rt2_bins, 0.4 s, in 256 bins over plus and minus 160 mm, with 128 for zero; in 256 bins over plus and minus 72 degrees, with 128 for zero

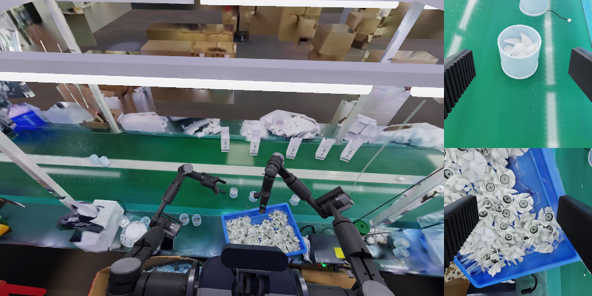R 442 -120 240, 0 -2 -100, 99 -17 1, 62. L 644 90 93, 7 -79 -61, -100 -8 0, 73. Camera -96 67 1258, 69 5 -72, 7 -100 0

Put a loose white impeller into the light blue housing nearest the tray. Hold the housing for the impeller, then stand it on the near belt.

1 128 128 128 128 128 128 37 128 128 128 128 128 128 0
